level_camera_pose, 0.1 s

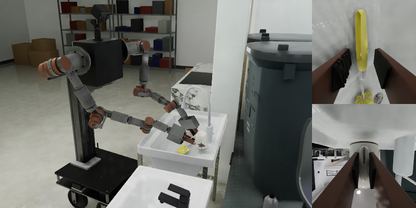R 216 771 1469, 91 35 -23, 24 1 97, 12. L 293 900 1827, 54 84 -4, 57 -39 -72, 34. Base. Camera 808, 0 34 94, 100 0 0
R554693617591535477524501597012 L573725707554584496557461428034 B500500500

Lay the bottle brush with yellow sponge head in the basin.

R554698615590536476525501597000 L573726707553585497557461428034
